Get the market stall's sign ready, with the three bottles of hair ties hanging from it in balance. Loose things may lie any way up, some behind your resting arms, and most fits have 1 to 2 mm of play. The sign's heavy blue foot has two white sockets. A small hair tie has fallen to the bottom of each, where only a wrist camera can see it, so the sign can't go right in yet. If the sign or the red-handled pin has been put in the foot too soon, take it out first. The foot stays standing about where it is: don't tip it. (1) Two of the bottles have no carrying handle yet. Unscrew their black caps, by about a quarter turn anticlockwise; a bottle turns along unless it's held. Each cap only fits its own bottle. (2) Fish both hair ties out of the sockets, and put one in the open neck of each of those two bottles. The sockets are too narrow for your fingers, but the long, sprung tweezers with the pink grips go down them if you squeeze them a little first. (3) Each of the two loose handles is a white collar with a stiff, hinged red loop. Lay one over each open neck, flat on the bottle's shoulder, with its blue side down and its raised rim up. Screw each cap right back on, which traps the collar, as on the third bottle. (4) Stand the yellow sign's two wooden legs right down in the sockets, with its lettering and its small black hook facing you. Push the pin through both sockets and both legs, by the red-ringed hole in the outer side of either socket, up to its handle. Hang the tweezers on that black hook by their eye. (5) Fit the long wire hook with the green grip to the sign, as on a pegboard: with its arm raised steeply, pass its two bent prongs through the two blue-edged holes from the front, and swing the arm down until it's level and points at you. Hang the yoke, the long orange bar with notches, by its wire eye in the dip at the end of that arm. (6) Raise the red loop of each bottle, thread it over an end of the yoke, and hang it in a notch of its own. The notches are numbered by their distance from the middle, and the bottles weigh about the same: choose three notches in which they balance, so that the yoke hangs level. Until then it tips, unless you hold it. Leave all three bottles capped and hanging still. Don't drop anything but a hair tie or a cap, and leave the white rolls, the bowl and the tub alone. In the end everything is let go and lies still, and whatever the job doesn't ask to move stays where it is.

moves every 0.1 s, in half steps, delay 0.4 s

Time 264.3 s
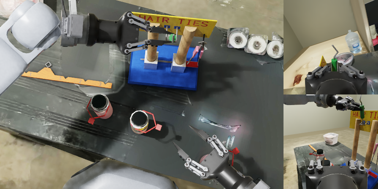C578 R524717274433530568572500570058e619621198 L518684324596526502493534406016e385666256

L502502514
L502500516
L500500500
L500500500500500500490
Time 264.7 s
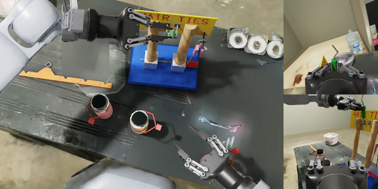C578 R524717274433530568572500570058e619621198 L519684327596526502493534406016e386666258

hold
hold
hold
hold
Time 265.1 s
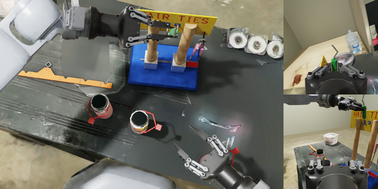C578 R524717274433530568572500570058e619621198 L519684327596526501492533406016e387666259

L498506492514500498490
L498514484526500497490
L497516480529498494490
L496516478529500494490
L497518480528500496490
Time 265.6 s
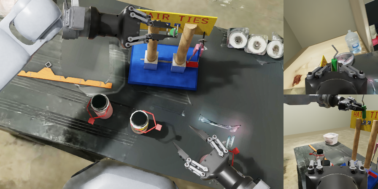C578 R524717274433530568572500570058e619621198 L519685327597526501492535407016e387666258

L497520482531500498490
L498520484531500498490
L498522486528500496490
L499522488528500496490
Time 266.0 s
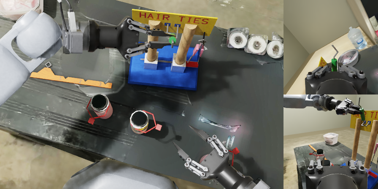C578 R524717274433530568572500570058e619621198 L519687324597522506494553415016e385667253

L497524490528500496490
L498524492528500496490
L498526494528500496490
L499526496530498496490
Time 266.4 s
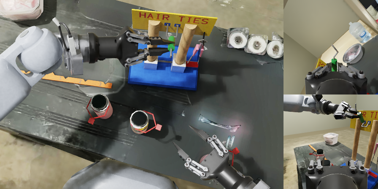C578 R524717274433530568572500570058e619621198 L518691321598517511495573432016e384669247

L498526499528498496490e496498499
L497526497528500496490e491490511
L497528497531502500490
L499526498527500499490
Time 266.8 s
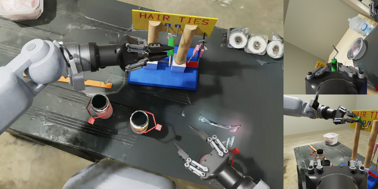C578 R524717274433530568572500570058e619621198 L518696320598512514497587450016e385671243

L500522500520500499490e497492518
L500522500516500498490e489484528
L498522501519500501490
L500520500518500499490
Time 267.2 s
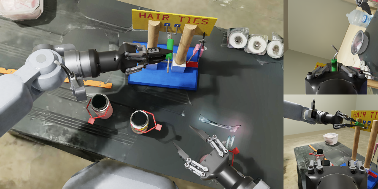C578 R524717274433530568572500570058e619621198 L518700320598506517499596471016e385671244

L501518502518500499490e500492523
L501514502512500499490e495486526
L498510499
L498506501
